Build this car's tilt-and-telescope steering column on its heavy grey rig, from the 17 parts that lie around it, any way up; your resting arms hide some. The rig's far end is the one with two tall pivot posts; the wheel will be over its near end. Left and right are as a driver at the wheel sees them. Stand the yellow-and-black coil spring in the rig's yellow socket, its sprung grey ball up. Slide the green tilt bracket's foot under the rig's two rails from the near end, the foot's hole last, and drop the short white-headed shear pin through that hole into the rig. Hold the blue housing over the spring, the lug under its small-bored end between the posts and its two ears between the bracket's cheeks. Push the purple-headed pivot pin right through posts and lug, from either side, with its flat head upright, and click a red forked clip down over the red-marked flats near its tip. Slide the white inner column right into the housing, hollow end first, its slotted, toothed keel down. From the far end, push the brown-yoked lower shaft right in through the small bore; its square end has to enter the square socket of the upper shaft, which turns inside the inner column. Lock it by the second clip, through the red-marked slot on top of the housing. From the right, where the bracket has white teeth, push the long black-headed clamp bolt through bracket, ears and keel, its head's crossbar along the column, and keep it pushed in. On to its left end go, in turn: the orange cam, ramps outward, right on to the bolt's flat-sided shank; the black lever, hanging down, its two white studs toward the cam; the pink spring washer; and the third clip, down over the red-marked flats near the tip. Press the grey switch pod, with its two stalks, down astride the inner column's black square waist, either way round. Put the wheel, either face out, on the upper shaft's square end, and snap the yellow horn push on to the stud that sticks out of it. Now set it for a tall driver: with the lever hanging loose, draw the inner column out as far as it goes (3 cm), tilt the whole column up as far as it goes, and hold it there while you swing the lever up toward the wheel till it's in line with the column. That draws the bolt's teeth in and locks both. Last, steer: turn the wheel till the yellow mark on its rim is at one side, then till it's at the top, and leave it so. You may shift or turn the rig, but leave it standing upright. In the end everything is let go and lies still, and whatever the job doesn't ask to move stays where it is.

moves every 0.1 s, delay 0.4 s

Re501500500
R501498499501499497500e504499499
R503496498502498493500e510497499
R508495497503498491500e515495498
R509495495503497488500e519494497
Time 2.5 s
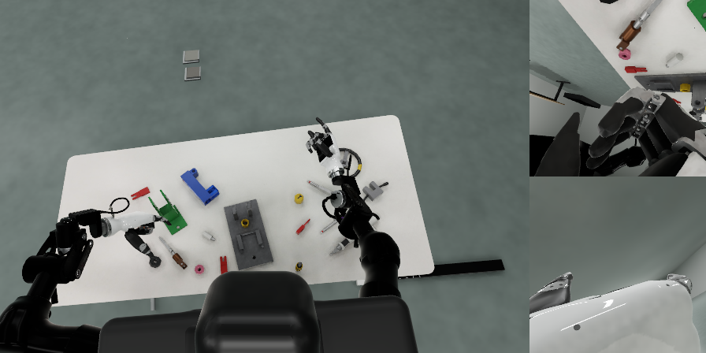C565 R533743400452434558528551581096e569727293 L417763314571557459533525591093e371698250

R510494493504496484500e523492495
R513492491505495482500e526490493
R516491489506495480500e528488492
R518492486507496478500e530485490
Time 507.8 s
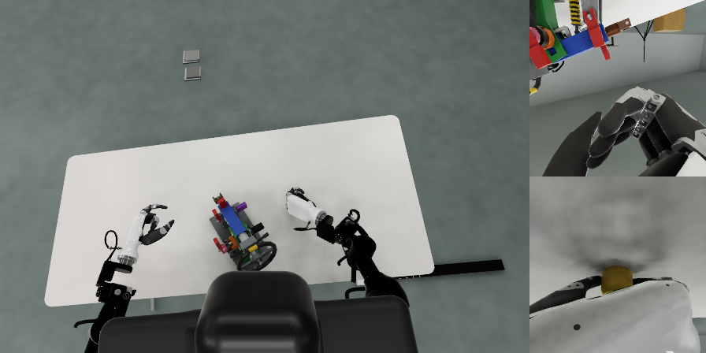C565 R525802362505581559400500508030e574746268 L425752331585501553447495585042e389737216

hold
R500488500
R500476500
R502465501
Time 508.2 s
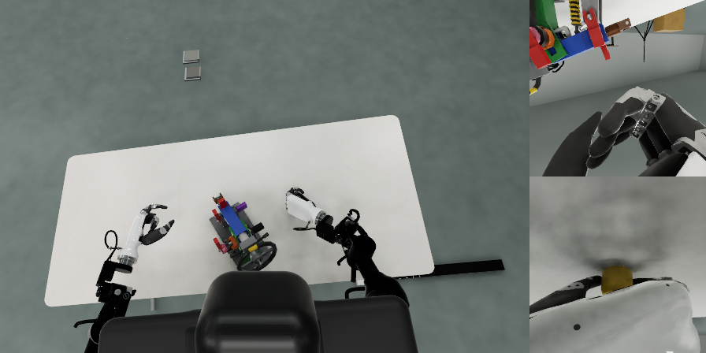C565 R525802362505581559400500508030e575746268 L425752331585501553447495585042e389737216

R503460501
R503475501
R503492501e499502497
R502500500
hold
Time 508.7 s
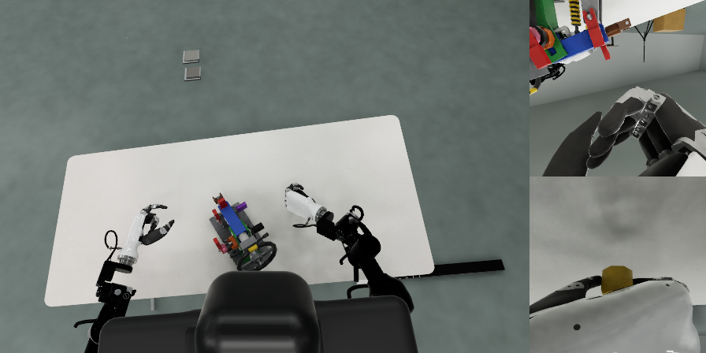C565 R524789362504581558400500507030e577745267 L425752331585501553447495585042e389737216

hold
hold
hold
R502498502502500499490e502499500
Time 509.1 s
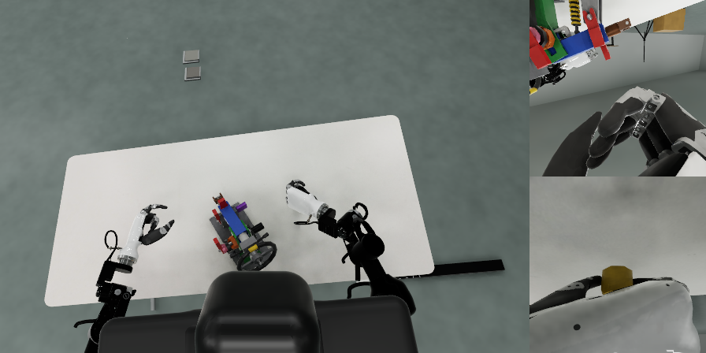C565 R525787362505581559400500508030e577745267 L425752331585501553447495585042e389737216

R504490507507498495490e507495503
R505478513514496490490e513490507
R504465519521494486490e519484511
R501454518526491484490e523478513
R496446513530488483490e527472513
R489442502533484482490e529466513
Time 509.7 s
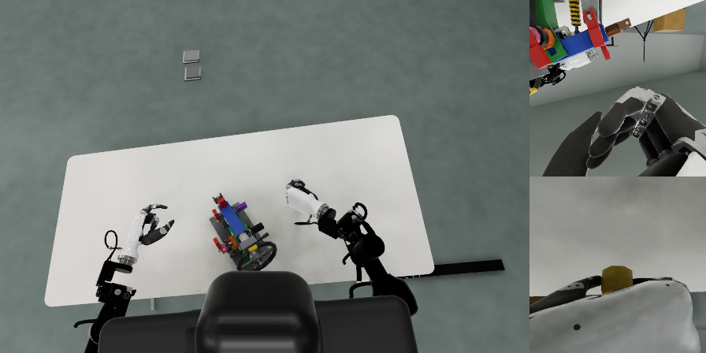C565 R526784364508576564400505506030e579743268 L425752331585501553447495585042e389737216

R481443488534479482490e530462510
R475448471534475484490e529458507
R474457454531472486490e527456504
R476470439526470488490e525455499
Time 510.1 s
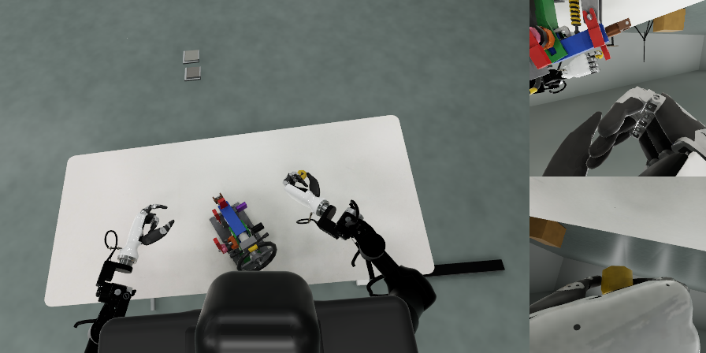C565 R523762369509536593405531496030e590732272 L425752331585501553447495585042e389737216

R482480429521469489490e522456496
R489489423516470491490e519458492
R497494423511472493490e515462490
R503497429507475495490e512467489
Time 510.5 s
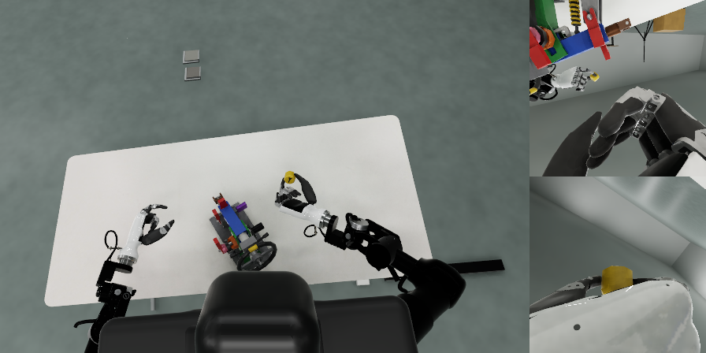C565 R511743351471493596419555480030e601716274 L425752331585501553447495585042e389737216

R506497441505480496490e509473489
R506498456503486497490e506481491
R505498475501492499490e503488494
R503499492e501495498
